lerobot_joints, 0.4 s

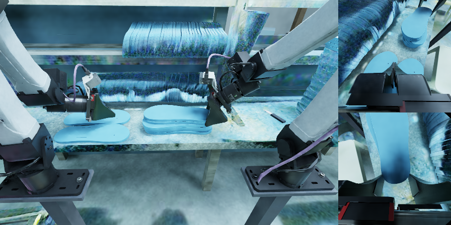R joints 15 81 34 -15 -41 -51, 241 -149 51, 17 73 -66, 97 -22 1, 74. L joints 9 86 18 20 67 44, 260 202 53, 41 -87 -29, -90 -43 2, 0. Camera -261 11 407, 83 -3 -56, -3 -100 1
{"right_j1.pos": 14.9, "right_j2.pos": 81.2, "right_j3.pos": 34.1, "right_j4.pos": -14.8, "right_j5.pos": -41.4, "right_j6.pos": -51.4, "right_grip.pos": 85, "left_j1.pos": 8.7, "left_j2.pos": 85.6, "left_j3.pos": 18.0, "left_j4.pos": 20.2, "left_j5.pos": 66.9, "left_j6.pos": 43.7, "left_grip.pos": 0}

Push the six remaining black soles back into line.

{"right_j1.pos": 14.6, "right_j2.pos": 81.7, "right_j3.pos": 34.9, "right_j4.pos": -16.7, "right_j5.pos": -42.4, "right_j6.pos": -52.5, "right_grip.pos": 78, "left_j1.pos": 8.7, "left_j2.pos": 85.5, "left_j3.pos": 18.0, "left_j4.pos": 20.1, "left_j5.pos": 66.9, "left_j6.pos": 43.7, "left_grip.pos": 0}
